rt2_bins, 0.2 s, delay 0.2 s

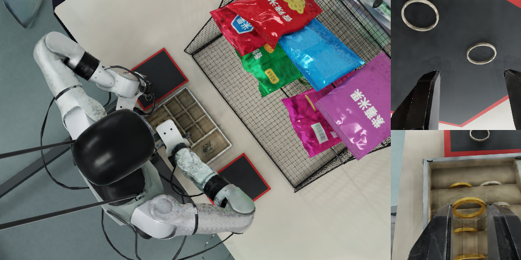R 148 68 37, 7 84 -53, 100 -9 0, 18. L 179 205 30, 32 18 -93, -47 88 0, 36. Camera 74 -173 1220, 12 15 -98, 79 -61 0

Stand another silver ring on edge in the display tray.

0 128 128 127 128 128 128 216 128 128 128 128 128 128 140
